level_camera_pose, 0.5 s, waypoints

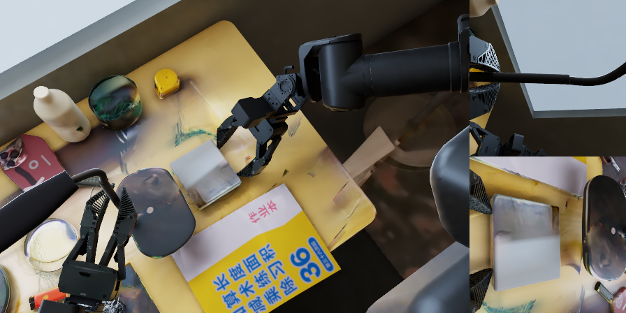R -16 948 298, -55 75 -38, -56 1 83, 71. L -187 693 169, 19 2 98, 98 7 -19, 15. Camera 954, 0 95 31, 100 0 0
R496737325445575462444501583071 L453673292519502598598507481015

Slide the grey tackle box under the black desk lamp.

R482737316444575464446500584072 L453673292519502598598507481000
